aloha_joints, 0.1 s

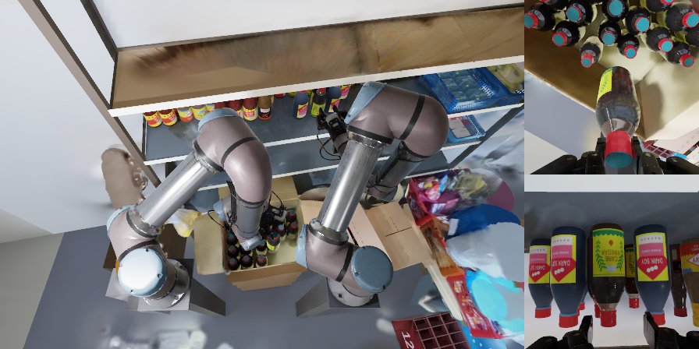R joints 65 -44 129 -256 -54 -5, 639 -285 144, 97 20 -11, -20 98 0, 54. L joints 31 -32 129 -194 -118 77, 233 -67 -206, -36 -34 -87, 69 -73 0, 28. Camera -144 -10 980, 50 -1 -87, -1 -100 0
[0.546, -0.564, 2.259, -3.384, -2.067, 1.341, 0.32, 1.135, -0.770, 2.247, -4.467, -0.936, -0.082, 0.62]

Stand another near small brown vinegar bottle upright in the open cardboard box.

[0.473, -0.292, 2.119, -3.518, -2.066, 1.338, 0.00, 1.163, -0.778, 2.174, -4.426, -0.988, -0.049, 0.57]
